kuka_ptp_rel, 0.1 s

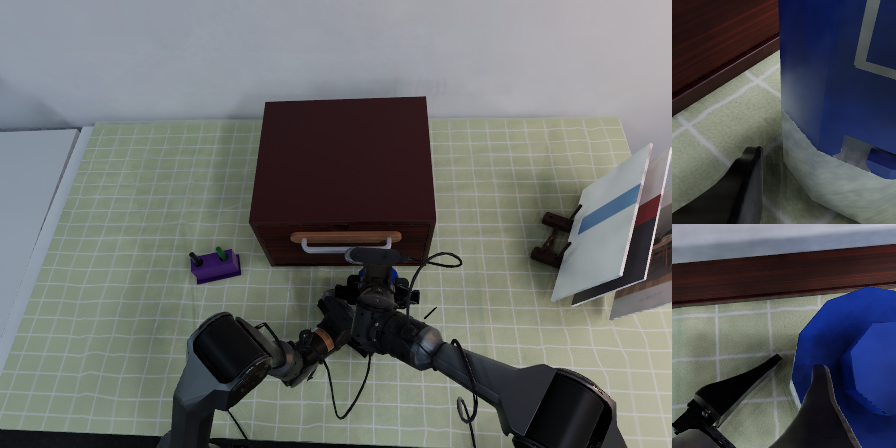R joints 58 103 -76 -40 52 79, 317 -3 133, 57 -2 -82, -4 -100 0, 55. L joints -43 119 -31 2 -59 0, 306 17 13, 66 -63 -42, -70 -71 -4, 99. Camera 3 -11 945, 47 10 -88, 7 -99 -8

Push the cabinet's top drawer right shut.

R: PTP_REL {A1 0.54, A2 -0.60, A3 -0.47, A4 0.11, A5 1.02, A6 -0.01}
R: GRIP(59.6)
L: PTP_REL {A1 -0.03, A2 -0.58, A3 1.27, A4 -0.04, A5 -0.63, A6 0.16}
L: GRIP(99.8)
